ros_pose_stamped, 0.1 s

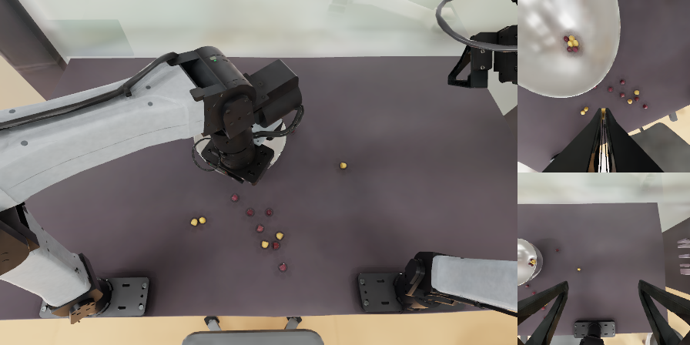R 279 -357 310, 47 0 -88, 0 -100 0, 98. L 201 19 150, 8 -7 -99, -53 -85 1, 6. Camera -33 -2 617, 45 -2 -89, -2 -100 1
right_pose: {position: {x: 0.2788, y: -0.3567, z: 0.3104}, orientation: {x: -0.970, y: 0.001, z: -0.242, w: 0.002}}
right_gripper: {position: 0.0982}
left_pose: {position: {x: 0.2011, y: 0.0185, z: 0.1497}, orientation: {x: 0.960, y: -0.275, z: 0.049, w: 0.020}}
left_gripper: {position: 0.0060}

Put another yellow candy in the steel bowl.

right_pose: {position: {x: 0.2788, y: -0.3567, z: 0.3105}, orientation: {x: -0.970, y: 0.001, z: -0.243, w: 0.001}}
left_pose: {position: {x: 0.2378, y: 0.0179, z: 0.1410}, orientation: {x: 0.956, y: -0.288, z: 0.043, w: 0.018}}
left_gripper: {position: 0.0065}
